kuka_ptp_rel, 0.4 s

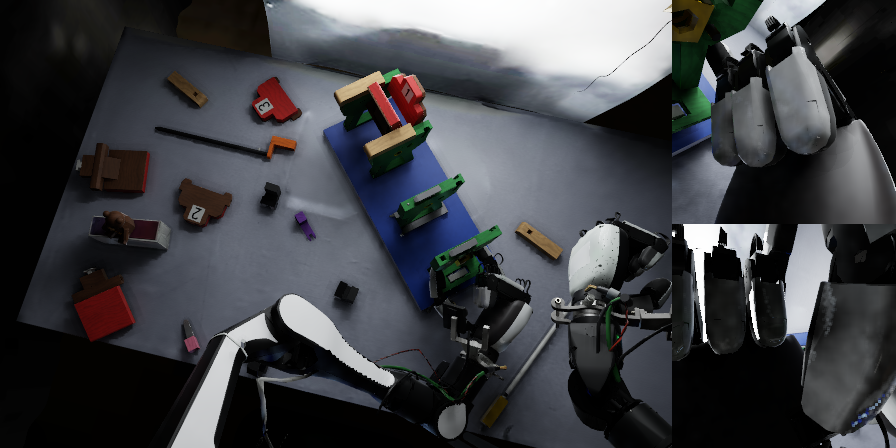R joints -30 -31 28 78 45 155, 404 -340 233, 20 -63 -75, -91 -40 9, 24, tips 44 99 70, 47 48 76, 26 78 11, 41 75 -2, 54 74 -18. L joints 42 -134 86 130 79 42, 382 -106 90, 66 56 -50, 66 -75 3, 63, tips 37 -114 78, 38 -25 82, 23 -72 15, 36 -75 1, 52 -72 -12. Camera 174 47 985, 24 6 -97, 25 -97 0

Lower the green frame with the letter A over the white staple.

R: GRIP(29.8)
L: PTP_REL {A1 0.79, A2 -0.73, A3 1.72, A4 0.81, A5 -0.43, A6 -1.05}
L: GRIP(19.9)
